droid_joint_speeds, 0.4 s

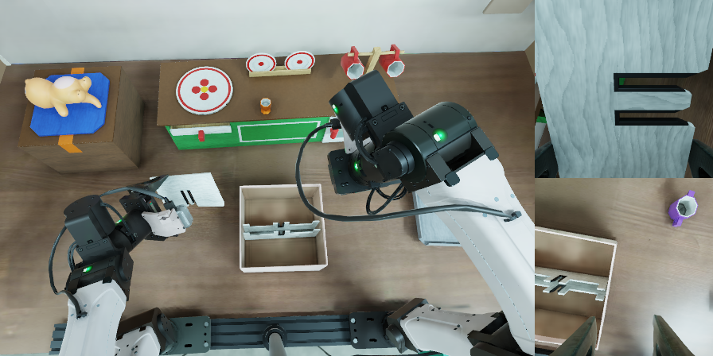R joints 29 86 95 -86 6 19, 265 -122 272, 25 3 -97, 16 -99 1, 30. L joints 18 58 20 -4 42 83, 283 225 134, 74 -45 -49, -65 -31 -70, 77. Camera 68 28 791, 35 -1 -94, -3 -100 0

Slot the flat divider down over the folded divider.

[0.00, 0.00, 0.00, 0.00, 0.00, 0.00, 0.68, -0.36, 0.32, -0.01, 0.70, 0.16, 0.15, 0.24]
